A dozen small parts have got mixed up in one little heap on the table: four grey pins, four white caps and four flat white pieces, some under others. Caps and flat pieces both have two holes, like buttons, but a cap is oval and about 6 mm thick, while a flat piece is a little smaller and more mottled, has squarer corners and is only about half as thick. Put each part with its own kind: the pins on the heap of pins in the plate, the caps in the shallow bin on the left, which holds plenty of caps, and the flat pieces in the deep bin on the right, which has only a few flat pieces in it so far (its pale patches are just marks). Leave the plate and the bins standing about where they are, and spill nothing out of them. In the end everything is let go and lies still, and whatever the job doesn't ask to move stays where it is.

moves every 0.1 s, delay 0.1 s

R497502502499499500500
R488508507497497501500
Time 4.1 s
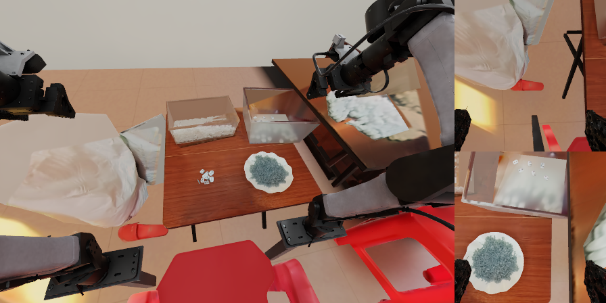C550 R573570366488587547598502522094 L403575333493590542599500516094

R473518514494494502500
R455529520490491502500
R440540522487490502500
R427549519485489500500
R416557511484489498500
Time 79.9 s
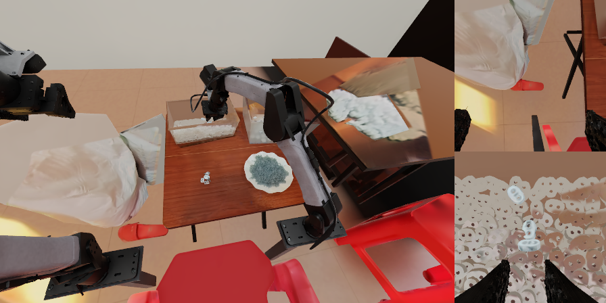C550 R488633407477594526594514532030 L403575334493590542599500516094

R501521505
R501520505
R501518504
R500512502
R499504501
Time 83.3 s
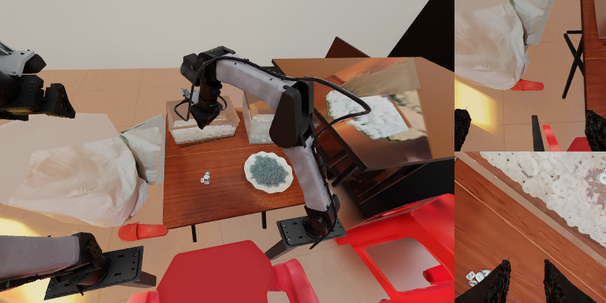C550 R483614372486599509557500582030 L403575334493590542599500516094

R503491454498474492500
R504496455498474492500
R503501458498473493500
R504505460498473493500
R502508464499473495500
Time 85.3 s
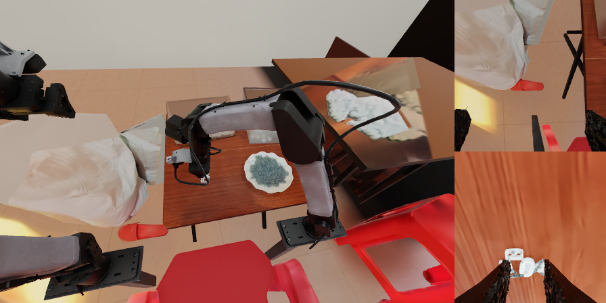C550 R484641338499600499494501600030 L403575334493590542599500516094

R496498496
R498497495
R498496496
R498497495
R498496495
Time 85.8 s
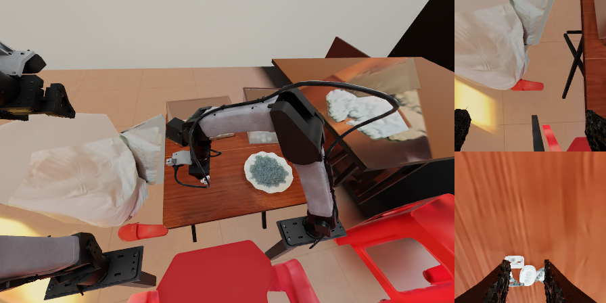C550 R483643338498600500494500600030 L403575334493590542599500516094

R499495495
R500494495
R500495495
R500495495
R500494495
R500494495
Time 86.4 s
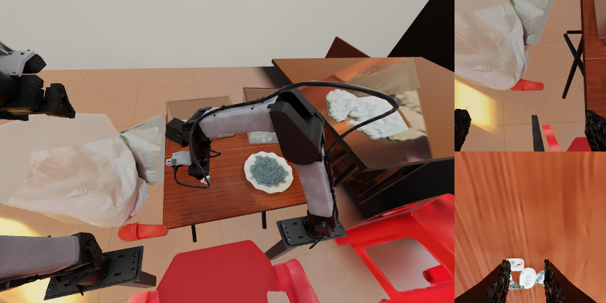C550 R483643338497600500493499600030 L403575334493590542599500516094

R501494497
R501494499
R502495500
R502498500
R502500500
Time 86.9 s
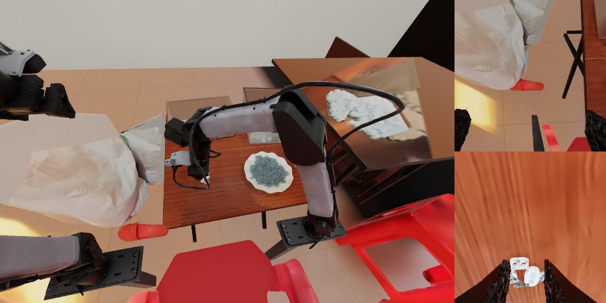C550 R482642337496600501494499600030 L403575334493590542599500516094

R502501500
R502501500
R502501499
R502501499
R502501500
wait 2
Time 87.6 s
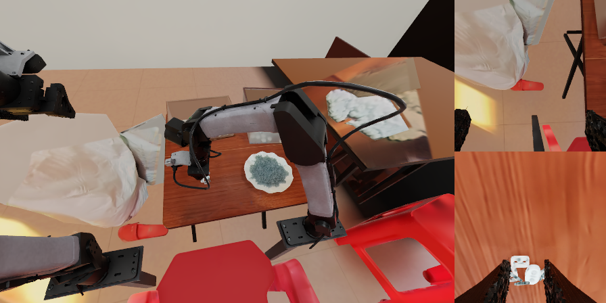C550 R483642337496600501494499600030 L403575334493590542599500516094

hold
R501506498499500498500
R503511497498500497500
R504515497498500496500
R505520496497500495500
R506524496497500494500
R507527496496500493500
R507527496497500493500
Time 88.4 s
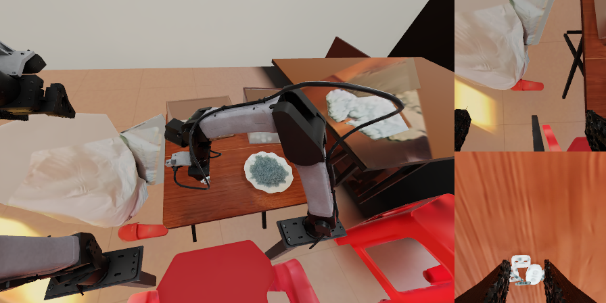C550 R483643337498600500494500600030 L403575334493590542599500516094

R506524496497500493500
R505519496498500495500
R504517497498500495500
R503515497498500496500
R504515497498500496500
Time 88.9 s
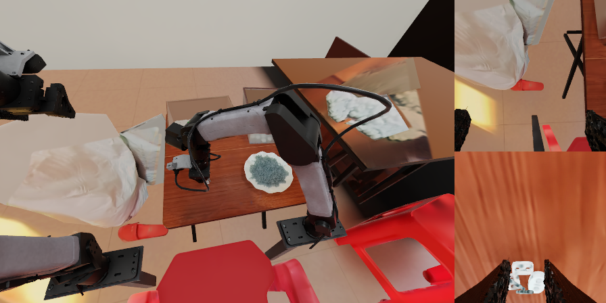C550 R484646336501600499494501600030 L403575334493590542599500516094

R503515497498500496495
R503515497498500496495
R503513497498500497494
R502510498499500498494
R502510498499500498494
R502510499499500498494
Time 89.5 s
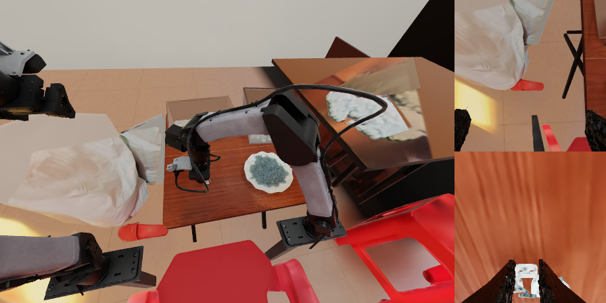C550 R485647335502600497494503600019 L403575334493590542599500516094

R502510500499500498494
R502510500499500498494
R502510500499500498494
R502510500499500498495
R502510500499500498495
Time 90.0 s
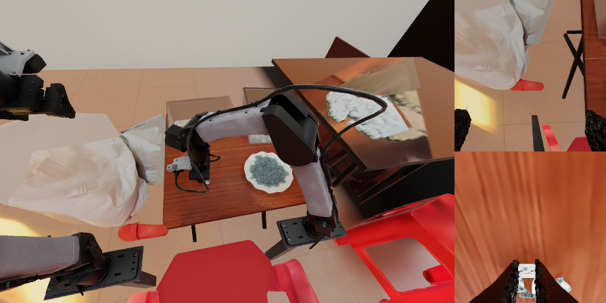C550 R485647335502600497494503600015 L403575334493590542599500516094

R500493501500500500507
R499475502501500501500
R499454501
R497433502
R496440503502500503500
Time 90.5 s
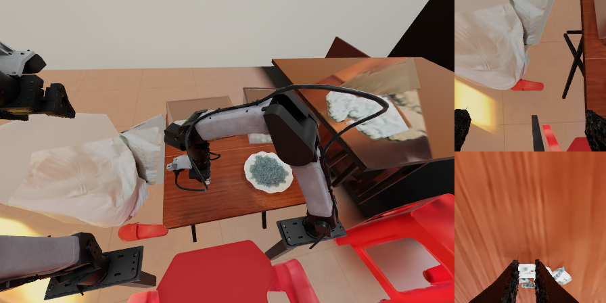C550 R485643335505600496494504600015 L403575334493590542599500516094

R500455502502500503500
R505471500
R503476501502500503500
R499476503503500505500
R497476503503500505500
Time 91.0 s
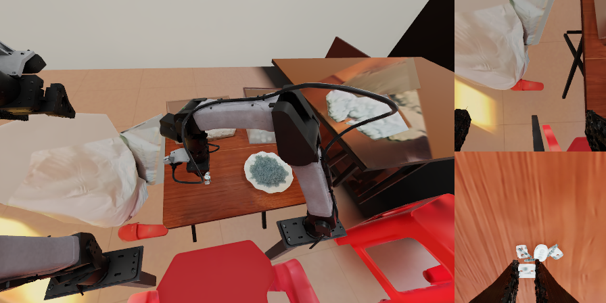C550 R485636335506600495494505600015 L403575334493590542599500516094

R497478503503500505500
R497484503502500504500
R497491503502500503500
R498498503
R498501502
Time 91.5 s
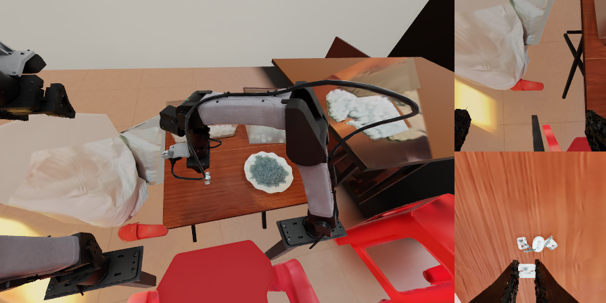C550 R484630335502600497494503600015 L403575334493590542599500516094

R499501502
R498501502
R498501501
R498501501
R498501501
R498501501
R498501501
R498501501
R498501501
R513488514500507500500
R529476527500513500500
R543464539500519500500
R552455542499522499500
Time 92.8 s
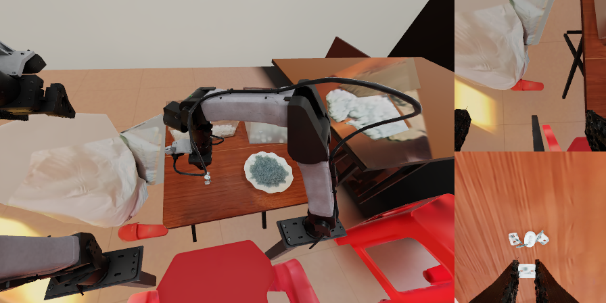C550 R489626343500600498503502600015 L403575334493590542599500516094

R553454538499522499500
R553458533498521499500
R549467525498520499500
R544472520499519499500
R532480510499515499500
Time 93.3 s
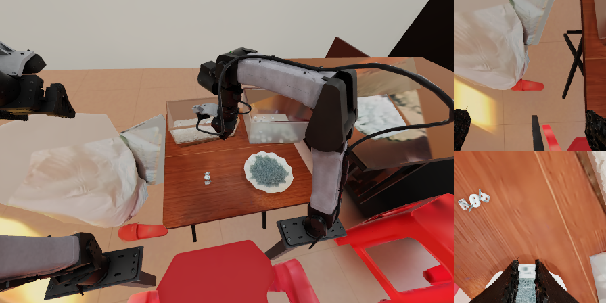C550 R506610362496600502531499595015 L403575334493590542599500516094

R529484510499515500500
R531486514499518501500
R536489521499521501500
R538490524499523501500
R536493523499523501500
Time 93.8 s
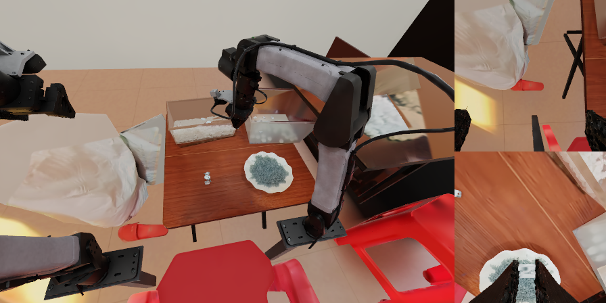C550 R517606371495600505551498586015 L403575334493590542599500516094

R535496522499522501500
R534498522499522501500
R534500523499523501500
R533501525499523501500
R533504526498523501500
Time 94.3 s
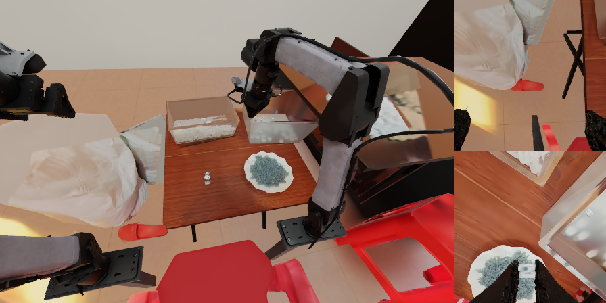C550 R529603381494599509571498571015 L403575334493590542599500516094

R533508527497523501500
R533514527495523500500
R532521525493523500500
R531525523492523500500
R529533519491523500500
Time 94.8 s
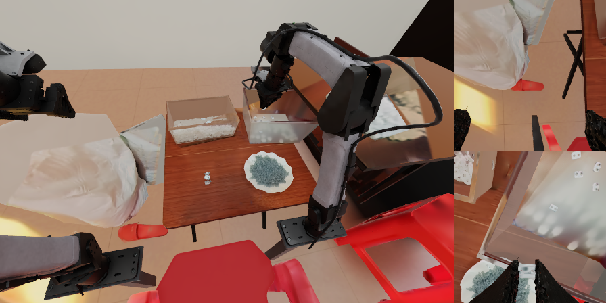C550 R541602394494599514588499548015 L403575334493590542599500516094

R527539517490523500500
R523544516489523500500
R521545518490523500500
R520546519491521500500
R520546518493519500500
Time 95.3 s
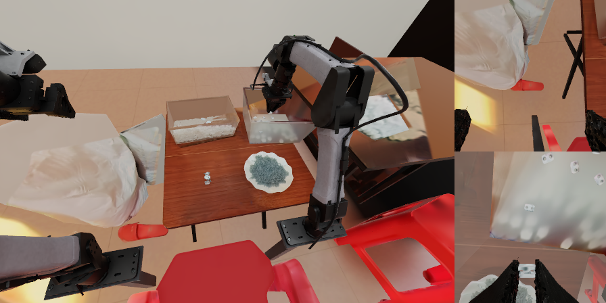C550 R552615403497600504598502521015 L403575334493590542599500516094

R518547517495514500500
R516549516497509500500
R511552512498505500500
R508554506497503500500
R506551503497502500500
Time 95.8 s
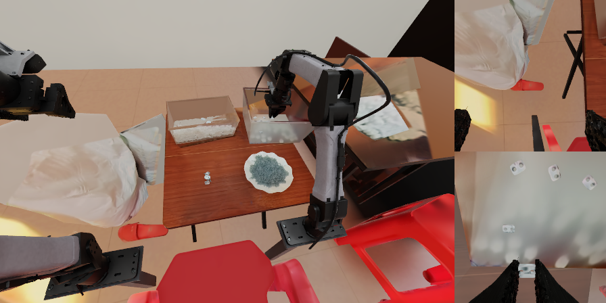C550 R557627408498600504599502510015 L403575334493590542599500516094

R504546502497502500500
R503541501
R503538500497501500500
R504536498497501500500
R504534496496501500500
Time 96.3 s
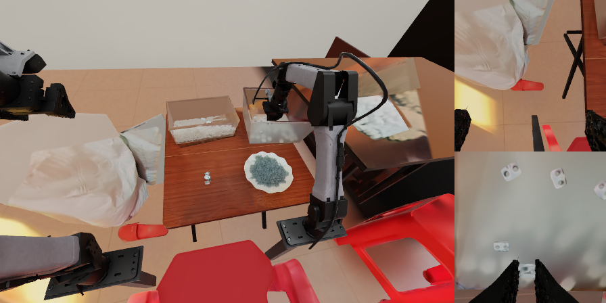C550 R557635410498600506599502510015 L403575334493590542599500516094

R504533495496501500500
R504531495496501500500
R504529494495501500500
R504527494495501500500
R504528494495501500500
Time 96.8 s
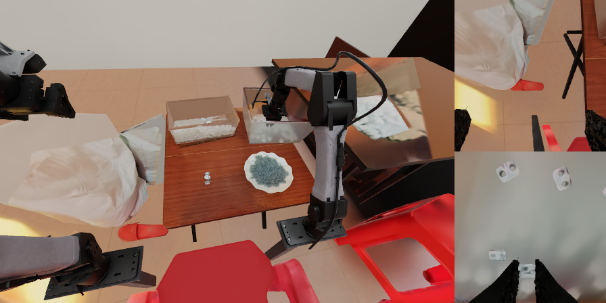C550 R557639410497600507599502510015 L403575334493590542599500516094

R504528492494501500514
R504527491494501500508
R504525491494501500500
R504524491494501500500
R504523491494501500500
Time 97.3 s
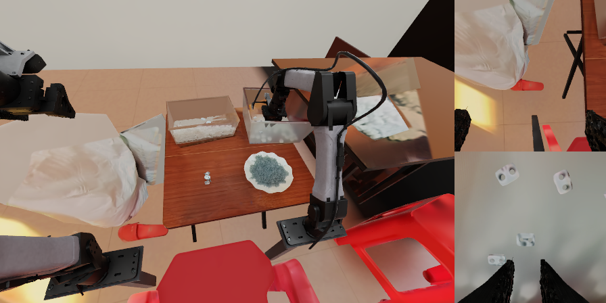C550 R557640410497600508599502510024 L403575334493590542599500516094

R504523491494501500500
R503521492494501500500
R502514495496501500500
R500505498
hold
